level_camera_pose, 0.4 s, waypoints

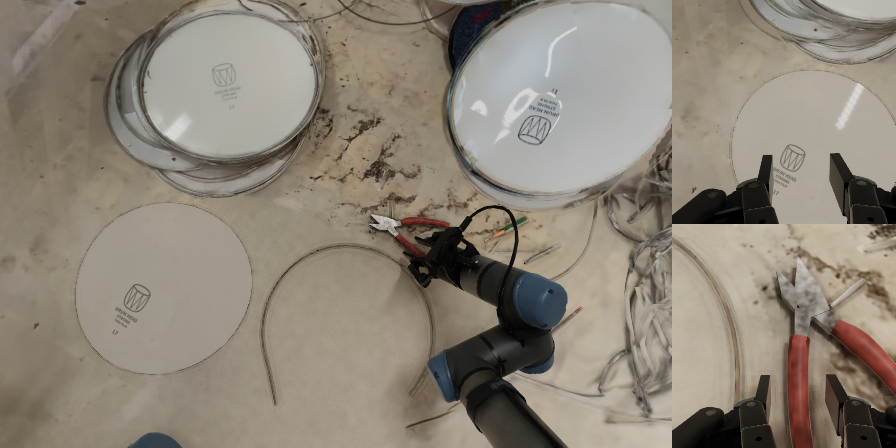R 175 762 70, -45 82 35, 62 0 78, 40. L -499 391 -75, 3 89 46, 100 -2 -2, 40. Camera 794, -1 99 17, 100 1 0
R544690268455582535562500578040 L375598231503589546600498498040

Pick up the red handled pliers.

R545691267455582535562500578040
